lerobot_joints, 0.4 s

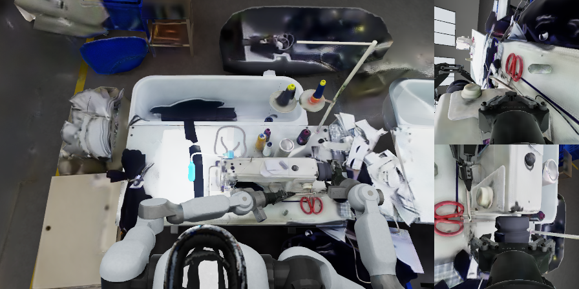R joints -100 33 51 104 -28 4 -45, 415 -481 146, 60 10 -79, 80 -1 61, 98. L joints 35 -86 58 -70 49 4 9, 336 -357 52, 23 -86 -45, -20 41 -89, 0. Camera 7 -23 1416, 39 1 -92, 0 -100 -1
{"right_j1.pos": -99.6, "right_j2.pos": 33.4, "right_j3.pos": 50.9, "right_j4.pos": 104.5, "right_j5.pos": -27.8, "right_j6.pos": 4.5, "right_j7.pos": -45.0, "right_grip.pos": 96, "left_j1.pos": 34.8, "left_j2.pos": -85.9, "left_j3.pos": 58.1, "left_j4.pos": -70.3, "left_j5.pos": 49.0, "left_j6.pos": 4.0, "left_j7.pos": 9.1, "left_grip.pos": 0}

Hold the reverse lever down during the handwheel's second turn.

{"right_j1.pos": -98.6, "right_j2.pos": 32.0, "right_j3.pos": 49.9, "right_j4.pos": 104.0, "right_j5.pos": -27.3, "right_j6.pos": 4.1, "right_j7.pos": -46.1, "right_grip.pos": 83, "left_j1.pos": 34.9, "left_j2.pos": -86.1, "left_j3.pos": 58.3, "left_j4.pos": -69.9, "left_j5.pos": 48.9, "left_j6.pos": 4.0, "left_j7.pos": 9.6, "left_grip.pos": 0}
